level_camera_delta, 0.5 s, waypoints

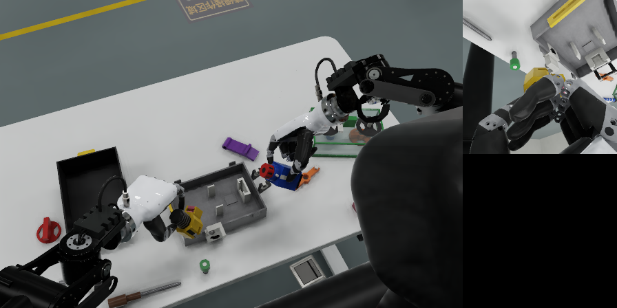R 97 773 474, -58 40 -71, -54 48 70, 40, tips -68 109 188, -75 172 205, -73 119 151, -92 124 140, -112 129 130. L -103 806 398, 57 82 -3, 30 -17 94, 29, tips 49 113 185, 52 178 195, 53 126 143, 74 131 135, 94 134 126. Camera 968, 0 83 56, 100 0 0

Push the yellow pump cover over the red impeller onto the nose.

R522498499513493492460t500499500i500500500 L549468520496485474471i500500500
